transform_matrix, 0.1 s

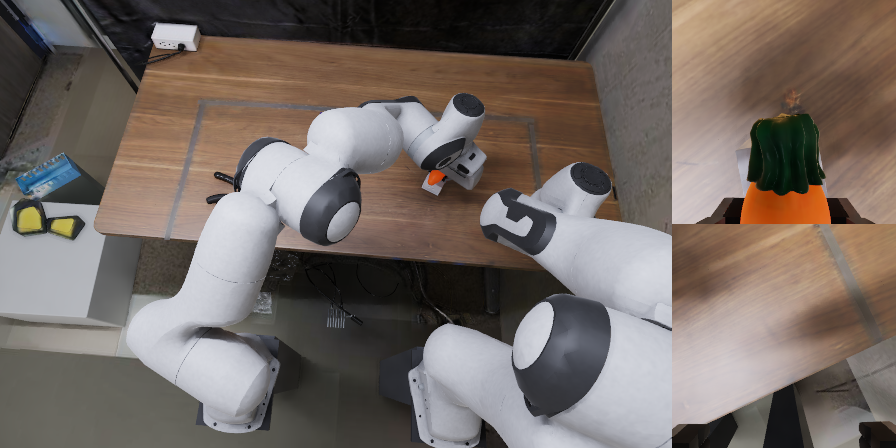R 321 -382 172, 0 0 -100, -43 -90 0, 78. L 523 -226 78, -3 -2 -100, -59 -81 3, 33. Camera -21 23 1046, 36 2 -93, 7 -100 1
right matrix: 0.904 -0.427 0.000 0.321 -0.427 -0.904 0.004 -0.382 -0.002 -0.004 -1.000 0.172; gripper: 0.078
left matrix: 0.808 -0.588 -0.032 0.523 -0.589 -0.808 -0.019 -0.226 -0.015 0.034 -0.999 0.078; gripper: 0.033

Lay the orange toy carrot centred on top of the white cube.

right matrix: 0.905 -0.426 0.000 0.321 -0.426 -0.905 0.004 -0.382 -0.002 -0.004 -1.000 0.172
left matrix: 0.819 -0.574 0.003 0.530 -0.574 -0.819 -0.002 -0.232 0.004 0.000 -1.000 0.067; gripper: 0.058
